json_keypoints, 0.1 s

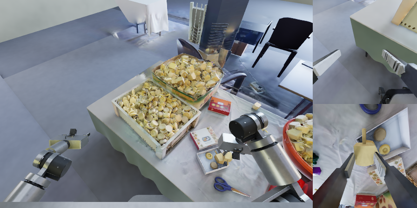R 381 -352 97, 0 -1 -100, 20 98 -1, 33. L 508 428 76, 74 2 -67, 0 -100 -2, 78. Base. Camera 80 -1 812, 67 1 -75, 0 -100 -1
{"right": {"points": [381.6, -350.7, 216.9, 376.0, -378.3, 97.3, 386.6, -326.4, 96.5]}, "left": {"points": [418.8, 426.4, 156.1, 507.7, 379.5, 74.3, 507.8, 477.0, 76.7]}, "base": [0.0, 0.0, 0.000]}

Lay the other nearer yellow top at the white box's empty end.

{"right": {"points": [377.5, -297.3, 213.7, 377.6, -318.4, 94.0, 375.2, -280.1, 93.4]}}
